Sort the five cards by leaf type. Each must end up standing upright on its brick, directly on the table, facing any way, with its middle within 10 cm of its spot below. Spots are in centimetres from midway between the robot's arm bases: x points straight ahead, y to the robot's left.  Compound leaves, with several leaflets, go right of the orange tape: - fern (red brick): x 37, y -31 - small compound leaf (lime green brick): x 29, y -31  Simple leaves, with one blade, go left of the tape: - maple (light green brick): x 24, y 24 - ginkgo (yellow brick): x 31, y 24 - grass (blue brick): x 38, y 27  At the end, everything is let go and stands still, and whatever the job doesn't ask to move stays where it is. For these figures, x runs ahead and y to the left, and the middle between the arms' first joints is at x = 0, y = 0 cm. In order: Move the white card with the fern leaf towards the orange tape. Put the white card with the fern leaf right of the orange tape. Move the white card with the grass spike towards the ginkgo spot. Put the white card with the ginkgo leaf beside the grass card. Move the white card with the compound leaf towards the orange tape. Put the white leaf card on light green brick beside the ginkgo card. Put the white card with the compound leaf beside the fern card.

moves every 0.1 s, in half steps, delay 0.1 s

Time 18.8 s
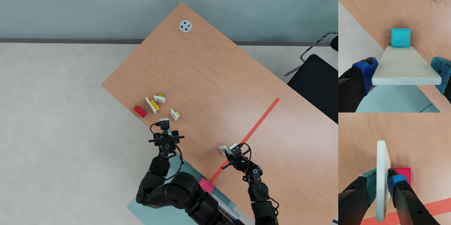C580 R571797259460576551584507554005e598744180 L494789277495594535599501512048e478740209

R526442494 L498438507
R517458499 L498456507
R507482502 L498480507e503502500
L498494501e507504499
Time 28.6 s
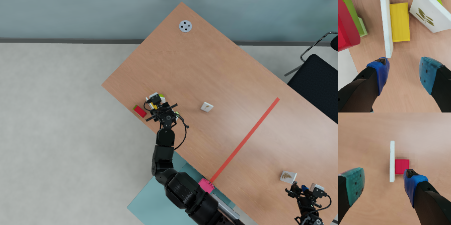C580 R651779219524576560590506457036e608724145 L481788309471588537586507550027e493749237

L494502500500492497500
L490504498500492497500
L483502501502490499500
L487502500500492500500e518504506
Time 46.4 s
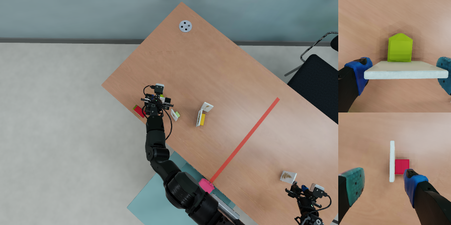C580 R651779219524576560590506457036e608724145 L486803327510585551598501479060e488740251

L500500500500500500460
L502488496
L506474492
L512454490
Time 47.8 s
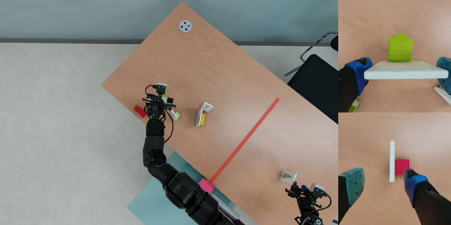C580 R651779219524576560590506457036e608724145 L490792325510585551598501479060e485742245

L557456487
L576444478502504499490
L586440472501508502490
L582450468501514502490
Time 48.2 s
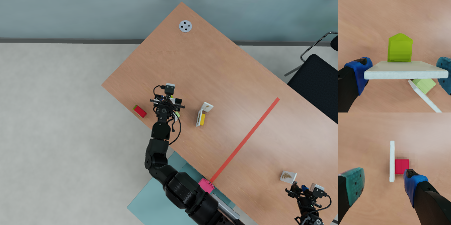C580 R651779219524576560590506457036e608724145 L503782320510586550598501479060e486744243

L572462468503518500490
L562470469503518500490
L560476463500520500490
L562480459500524500490e486494496
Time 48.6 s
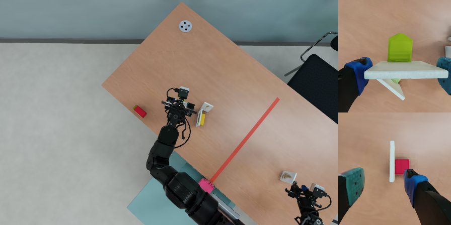C580 R651779219524576560590506457036e608724145 L516775314517585550594501467060e487745241

L562482456500526500490e482490500
L535488473500516503490
L535488473500516503490
L549484465501522502490
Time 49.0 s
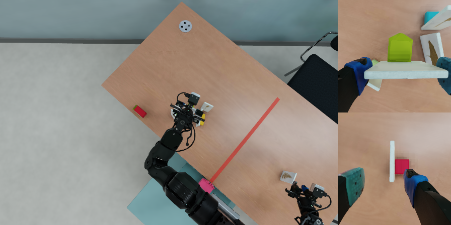C580 R651779219524576560590506457036e608724145 L525773307523586546589501455060e485744241

L562478459501526502490e489488515
L539486475501516502490e483482517
L535490473501516502490
L547492463501520502490
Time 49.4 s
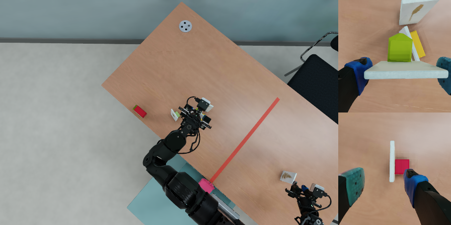C580 R651779219524576560590506457036e608724145 L534770301528586543583501444060e484743243

L558492454500524500490
L557504452502522499490e497492513
L554516449502518499490e496494511
L543520451500516503490
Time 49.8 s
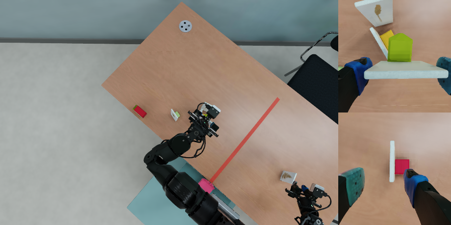C580 R651779219524576560590506457036e608724145 L546771291534586538573501432060e485743244

L540526454501512502490
L541534453500510500490
L542542447497512500490
L523528465499506498490e502502496
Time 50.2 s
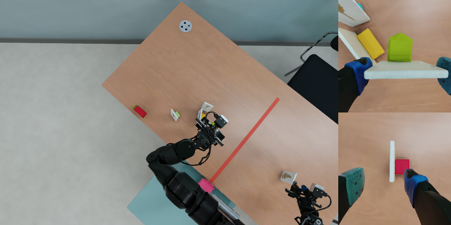C580 R651779219524576560590506457036e608724145 L554777283537585536568502426060e487744243

L520530465498504501490e503504495
L526538460500508503490
L537548448497510500490
L521530466
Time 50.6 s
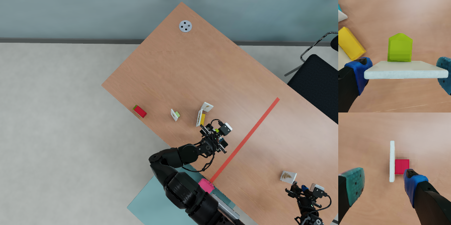C580 R651779219524576560590506457036e608724145 L559784276539585535564502423060e489746240

L520532465498504501490
L529538460501506502490
L538548442496510501490
L521530466
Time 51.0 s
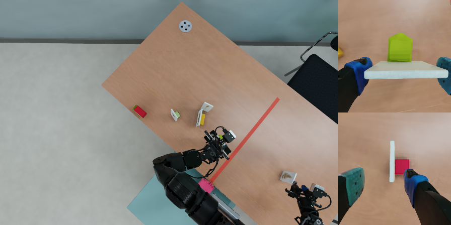C580 R651779219524576560590506457036e608724145 L565791268540586532561501421060e492749237

L518530472500504500490
L521534472503504500490
L522538461497506503490
L517530470
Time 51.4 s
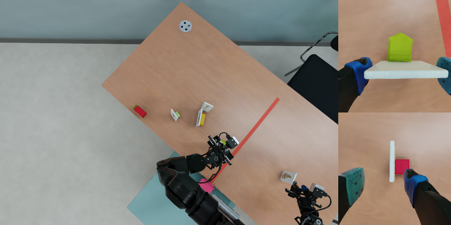C580 R651779219524576560590506457036e608724145 L569797262541586531558501419060e495750234

L513524478500504500490
L513520484
L507518486
L507514486
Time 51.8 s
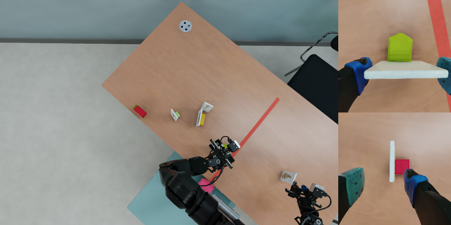C580 R651779219524576560590506457036e608724145 L571801259542586530558501418060e498751232

L507512489
L507512489501502502490
L505514493
L503514495
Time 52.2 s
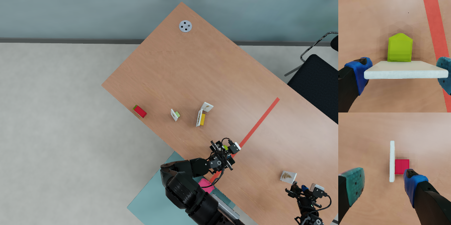C580 R651779219524576560590506457036e608724145 L572803258541586530557501418060e499752231

L502510496500502500531
L499508496498502501531
L497506497498502501526
L499502496498502501507
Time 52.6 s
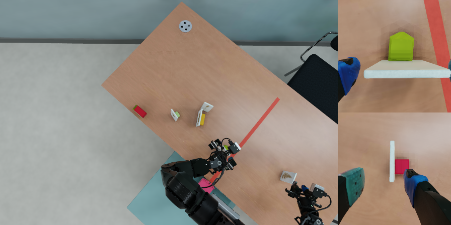C580 R651779219524576560590506457036e608724145 L572804258542586531557501418089e499752231

hold
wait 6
R488502505500494500500 L488498495
R476504509499490498500 L475496489
R454506520499482498500 L453492490500500503500
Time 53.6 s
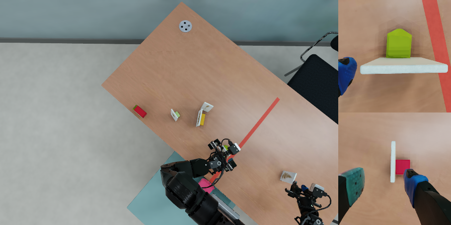C580 R649779220522576561591505460036e608724145 L570804256542586529556501417089e497751231

R435510528500476500500 L438488492498498504500
R455506522501482502500 L456490498
R451508523501482502500 L459488511498498504500
R442508528499478498500 L448484522497498505500
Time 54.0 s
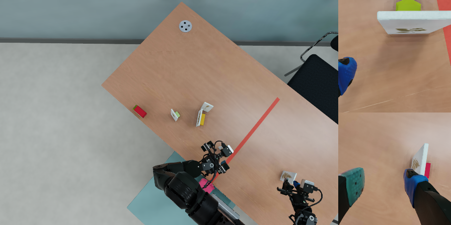C580 R640780223515577563596504472036e608725146 L561802254539588527556501417089e488748231

R432508534500474500500 L441482529498498507500
R433508532501474502500 L444482536497500505500
R436506533500474500500 L448480546495500507500
R432506534500474500500 L444478557498498510500
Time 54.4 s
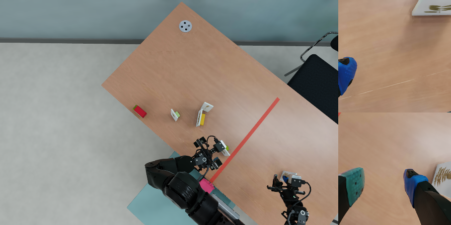C580 R627783229504577564599504489036e607727147 L549799261534591524556501417089e481744234

R432506534501474502506 L448476556498498507500e474476519
R433506532501474502506 L447478555496500508500e476476518
R433506532500474500500 L445480556496498508500
R458502522502484499500 L465486540
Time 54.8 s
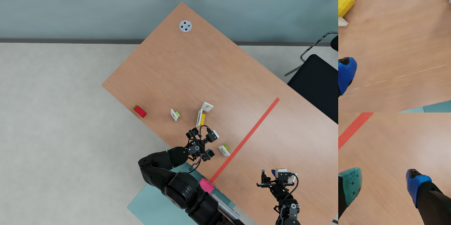C580 R614784235493577563600505506041e606731151 L539795271530593520556500417089e477739238

R457502523502482499500 L464488538498498507500
R448506525499478498500 L455486543494500508500
R432506534501474502500 L443480563499498511500
R458502522501484502500 L464486541501498507500
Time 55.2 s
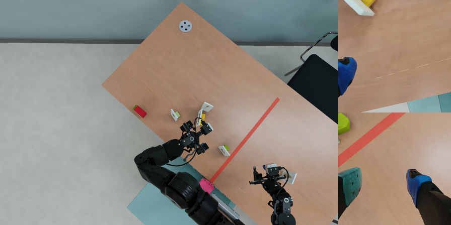C580 R604785240484577562598504520041e606734155 L531793278524596516555500417089e474735242

R460502521500484500500 L467488538500498506500
R450506524499478498500 L456486544495500507500
R432506531500474500500e484526537 L443480563498498510500
R461504519500484500500e488518523 L465486542
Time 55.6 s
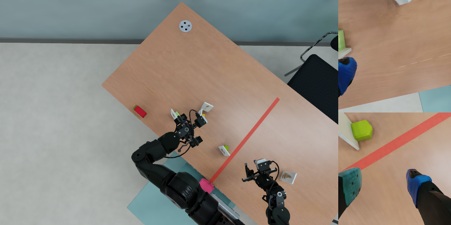C580 R594786244476578558594504534041e604737160 L523791286519597513555500416089e472731246

R460504521501484502500 L467492541501498504500
R452508524499480498500 L458496546498500504500
R436506530500476500500 L449494558
R461504519500484500500 L468494540501496502500
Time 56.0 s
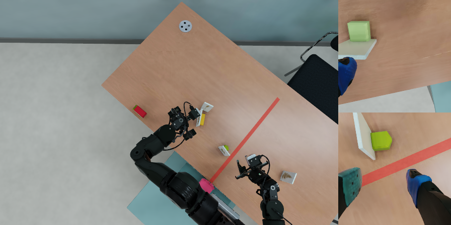C580 R584787249468577555589504546041e602740166 L515790294516598512555501416089e471728249

R472506513499488498500 L474498532
R473506515499488498500 L477500532
R466502515500488500500 L474500532
R476502512502490499500 L481500527500498500500
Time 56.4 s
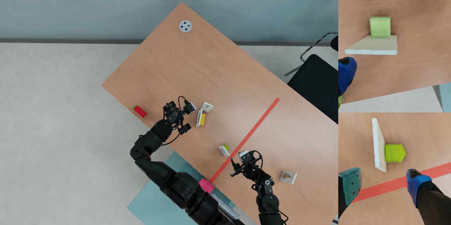C580 R578788252464577552585504552041e601742171 L510791299516598512555501417089e472727250

R482502510500492500500e510494518 L484500521
R486502509500494500500e513490515 L490500516
R489500509502494499500 L492500512
R490502506 L492500512
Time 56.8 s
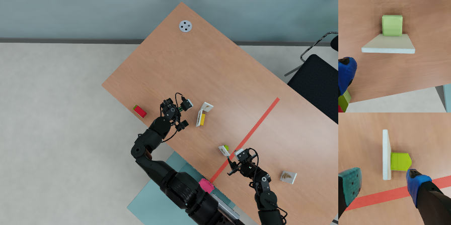C580 R575789253462578550582504556041e602741174 L508791302516598511556501417089e473727252

R487502506500494500500 L489502515
R485502507500494500500 L489502515
R490500506 L492500512
R494500505 L496498508
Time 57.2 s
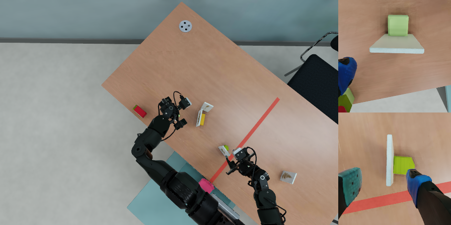C580 R573789254460577549581504558041e602741175 L506792303516598511556500417089e473727252

Re508492506 L498498507
Re509492505 L498498504
L498498504
L500498503
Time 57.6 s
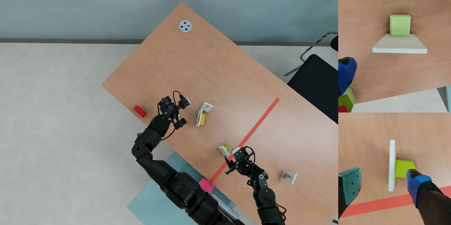C580 R572789254460578549580504559041e602741176 L506792304516598511556500417089e473727252

hold
L500498503
L498498504
L498498504
L500498503
L500498503
L500498503
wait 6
R500506506 L500506503
R499510511 L501514504
R493526516500502500500 L504532505
R488540520500504500500 L508548501
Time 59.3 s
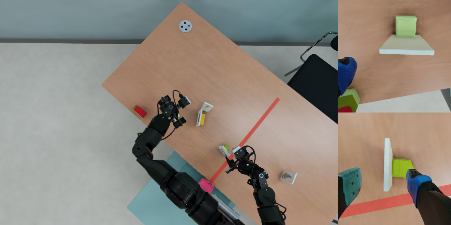C580 R573791257461577550581504558041e601742178 L505794306515598513556503417089e475728253

R488552510 L507554496
R491556505 L506552495
R493546501 L504540492
R492532496 L504530492
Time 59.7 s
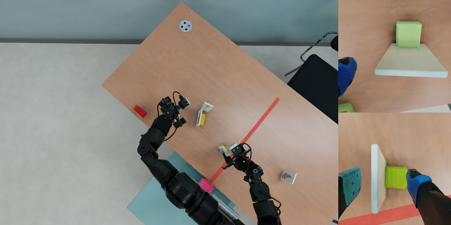C580 R572801259463577551583503556041e599743181 L506803305515598513556502417089e479732253

R493516498498498501460 L503516495498500501460
R493506498498498501460 L503508495497500500460e500496506
R493502498500498500474 L505502496499500498460e497494505
R494500500500498500494 L498500501500498500460
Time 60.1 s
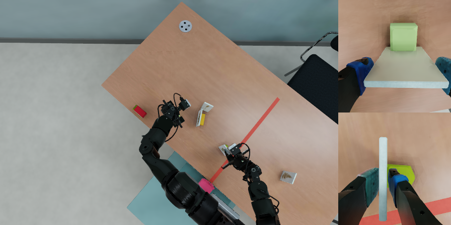C580 R572803259462578550583504556005e598744182 L506805305515598512555501417056e480733253

R494500500 L500500500500498500460
R494500500 L502502499500498500460
R493500498 L502502499500498500460
R497486497 L506488495
